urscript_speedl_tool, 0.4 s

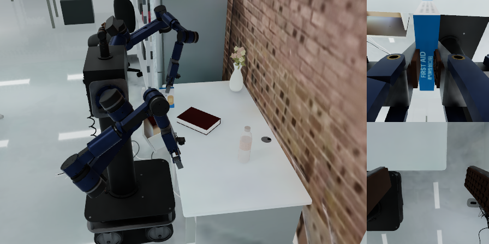R -15 917 1057, 29 96 5, 13 1 -99, 75. L -93 962 1738, -25 97 -4, 16 0 -99, 11. Camera 1169, 0 56 83, 100 0 0

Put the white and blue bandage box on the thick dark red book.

speedl(in_tool([0.000, 0.000, 0.000, 0.00, 0.00, 0.00]), a=5) # right
rq_move(1) # right
speedl(in_tool([0.190, 0.101, -0.028, -0.16, -0.03, -0.52]), a=5) # left
rq_move(237) # left
